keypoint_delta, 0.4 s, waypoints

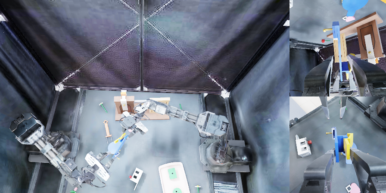R -93 1014 274, -55 61 -57, -74 -4 67, 23. L -162 1053 182, 49 66 57, -74 -4 67, 26. Camera 1267, 1 90 44, 100 -1 0

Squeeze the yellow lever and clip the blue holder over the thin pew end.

R530470526487519533523521504 L490460508515506488521493482
